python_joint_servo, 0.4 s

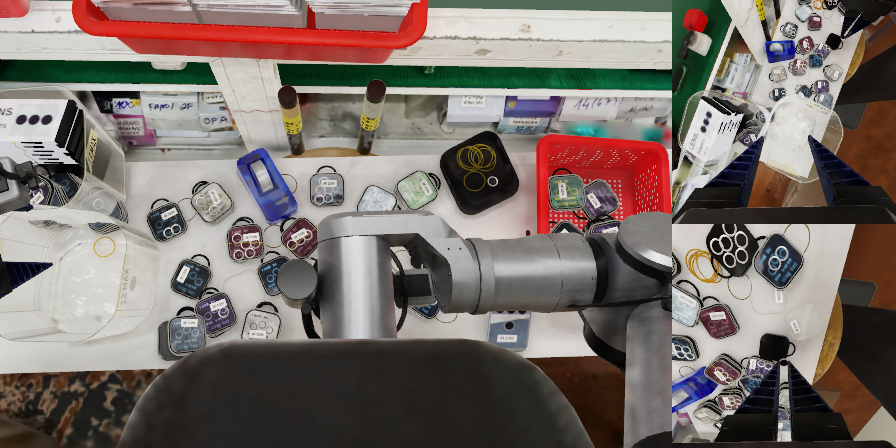R joints -52 -30 71 -118 -48 93 86, 196 -23 49, -1 -1 -100, -99 -12 1, 13. L joints 15 82 22 -127 97 74 130, 271 303 222, 15 -38 -91, -93 -37 0, 67. Camera 148 -20 887, 19 0 -98, -2 -100 0
right.servo_j([-0.911, -0.521, 1.239, -2.054, -0.840, 1.616, 1.493])
right.gripper.move(0.013)
left.servo_j([0.263, 1.426, 0.380, -2.223, 1.690, 1.297, 2.271])
left.gripper.move(0.067)

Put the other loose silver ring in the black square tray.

right.servo_j([-1.015, -0.757, 1.090, -2.061, -0.991, 1.564, 1.246])
right.gripper.move(0.000)
left.gripper.move(0.066)
